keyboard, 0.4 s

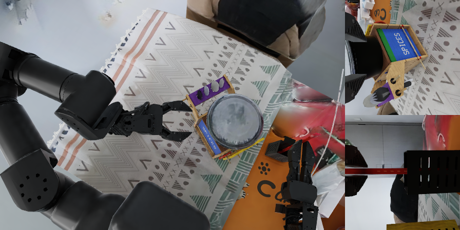R 403 827 86, 25 15 96, -97 -4 25, 15. L 45 785 152, 75 66 9, 3 -16 99, 60. Camera 1035, 0 98 21, 100 0 0

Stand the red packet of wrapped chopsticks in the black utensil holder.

R> d1 f18 k1 x15 L> x1
